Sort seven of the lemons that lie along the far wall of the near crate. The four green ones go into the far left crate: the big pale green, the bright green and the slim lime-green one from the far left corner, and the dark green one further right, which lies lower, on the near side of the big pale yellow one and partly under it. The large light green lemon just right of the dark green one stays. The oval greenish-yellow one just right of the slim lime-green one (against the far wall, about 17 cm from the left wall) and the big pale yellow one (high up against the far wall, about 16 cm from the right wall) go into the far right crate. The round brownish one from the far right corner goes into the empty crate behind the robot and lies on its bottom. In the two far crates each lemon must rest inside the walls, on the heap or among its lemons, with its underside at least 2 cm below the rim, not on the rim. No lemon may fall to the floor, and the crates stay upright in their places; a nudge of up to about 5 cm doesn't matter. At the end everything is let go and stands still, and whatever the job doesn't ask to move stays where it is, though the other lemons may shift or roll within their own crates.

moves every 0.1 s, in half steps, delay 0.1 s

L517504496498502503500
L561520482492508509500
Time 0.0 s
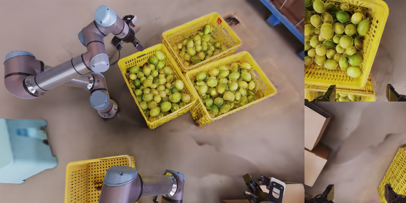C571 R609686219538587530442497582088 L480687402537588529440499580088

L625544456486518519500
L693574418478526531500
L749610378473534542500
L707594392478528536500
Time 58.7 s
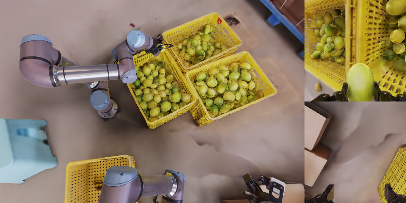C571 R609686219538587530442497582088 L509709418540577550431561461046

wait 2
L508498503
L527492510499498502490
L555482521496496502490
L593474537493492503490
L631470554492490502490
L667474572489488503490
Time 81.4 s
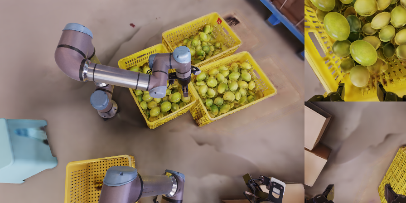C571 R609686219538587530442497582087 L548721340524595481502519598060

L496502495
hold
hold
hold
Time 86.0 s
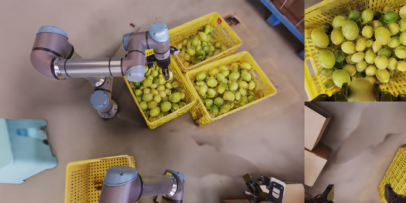C571 R609686219538587530442497582087 L515700360517598490481513597049

L374396591504476509490
L400418572503482507490
L398416573504482509490
L394414575504480509490
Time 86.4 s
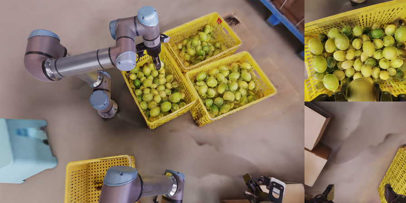C571 R609686219538587530442497582087 L503690369514599492472511595049

L382404582504478509490
L373396590504476509490
L399418571503482507490
L396416572504482509490
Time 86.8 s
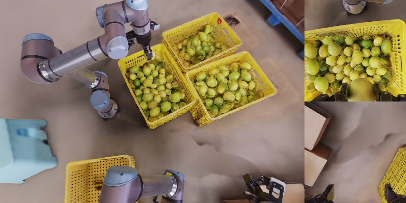C571 R609686219538587530442497582087 L490680379511599495464509593049

L392414574504480509490
L382406582505478510490
L373400590504476512490
L400420569504482509490
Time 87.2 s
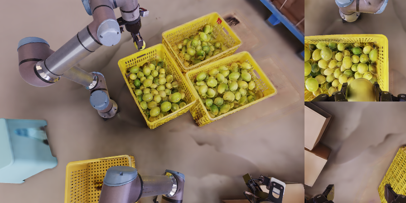C571 R609686219538587530442497582087 L477669388507600497456506590049

L396418572504482509490
L393416572504482509490
L392414574504480509490
L392416574504480509490
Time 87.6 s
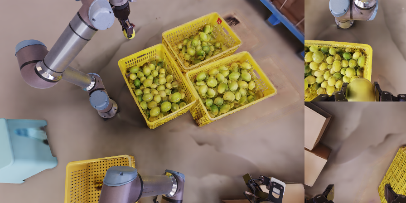C571 R609686219538587530442497582087 L464659397504600499449503586049

L418436555503486507490
L444458536501490506490
L468476520
L484488511
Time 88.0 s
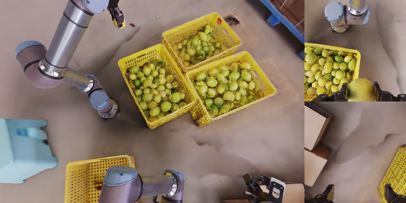C571 R609686219538587530442497582087 L454651404500600500443500582049

L491494506
L495496504
L497498501
hold
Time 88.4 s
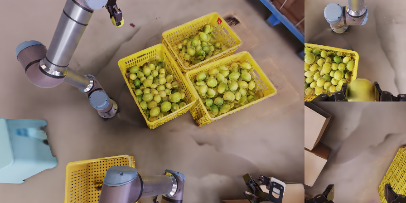C571 R609686219538587530442497582087 L453650405500600500443500582049

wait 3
L497500501
L487502509501494498490
L472504518501486498490
L450508530501478498490
L427512541500468500490
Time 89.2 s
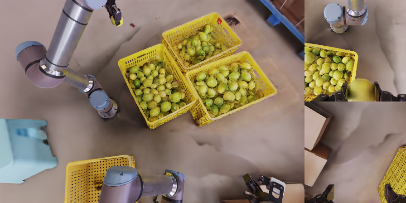C571 R609686219538587530442497582087 L451650406500600501440500580049

L403516550500458500490
L378518555498448499490
L353520557500440500490
L332524553500432500490
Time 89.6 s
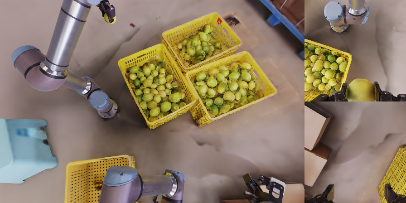C571 R609686219538587530442497582087 L441652412500600500429500570049

L310526546500426500490
L292528534500420500490
L274530518500416500490
L259532500500410500490
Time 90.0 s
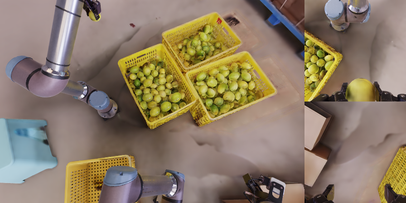C571 R609686219538587530442497582087 L419655418500600500411500546048

L250534477500408500490
L245536455500404500490
L305528457500426500490
L307528438501426498490
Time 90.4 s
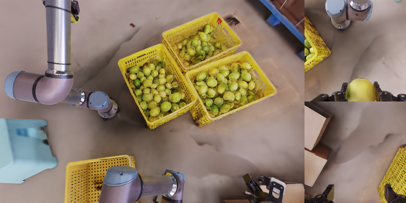C571 R609686219538587530442497582087 L389659417500600500400500509048

L308530419501424498490
L296532393501418498490
L292534369500412500490
L298534347500410500490
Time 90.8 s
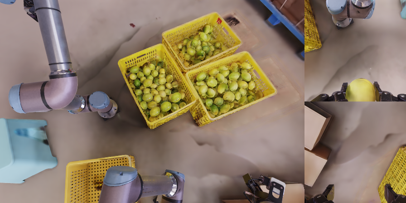C571 R609686219538587530442497582087 L362663406500600500404500473048

L312534332500410500490
L332534321500412500490
L351534316500416500490
L374532317500422500490
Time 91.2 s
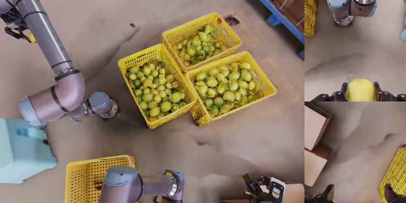C571 R609686219538587530442497582087 L342666389500600500418500443048

L396528324500428500490
L416526334500436500490
L434522350500444500490
L451520372500452500490
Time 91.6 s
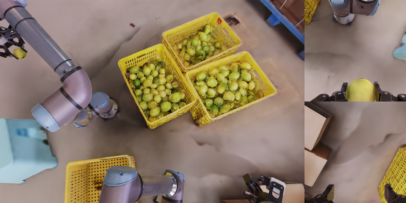C571 R609686219538587530442497582087 L328670368500600500439500421048

L463516397500462500490
L477512424500472500490
L486506451500482500490
L492504471500490500490
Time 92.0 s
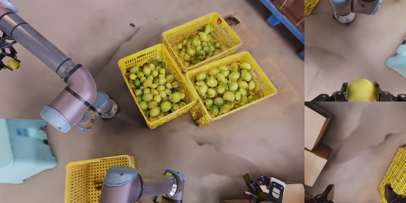C571 R609686219538587530442497582087 L323672354500600500454500411048

L495502485
L498500492
hold
hold
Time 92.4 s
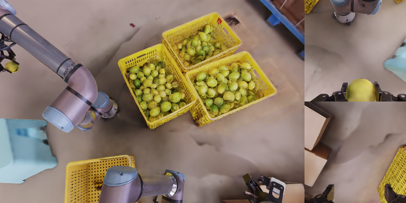C571 R609686219538587530442497582087 L323672352500600500456500410048

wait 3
L498502496500498500490
L493504484500492500490
L487510461498484499490
L476516433497474498490
L470522401496462495490
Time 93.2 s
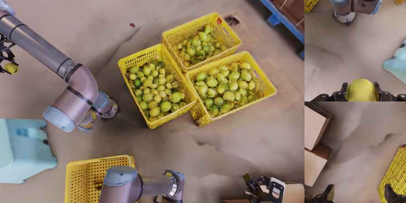C571 R609686219538587530442497582087 L322672350500600500459500409048

L466528370494452494490
L467534338495440492490
L472540308494432491490
L486544278494422491490
